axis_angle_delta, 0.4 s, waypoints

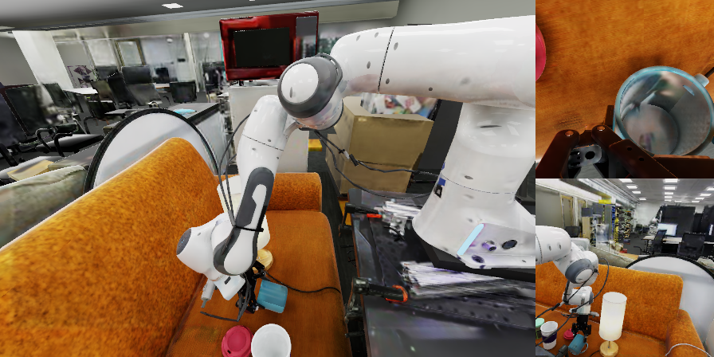R 434 17 61, -53 -25 -81, 0 -96 29, 80. Camera 293 443 718, 23 -86 -46, -97 -24 -4

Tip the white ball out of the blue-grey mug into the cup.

position: 2.5 -0.5 -2.5; rotation: -0.54 -0.62 0.57 2.6; gripper: 4.5
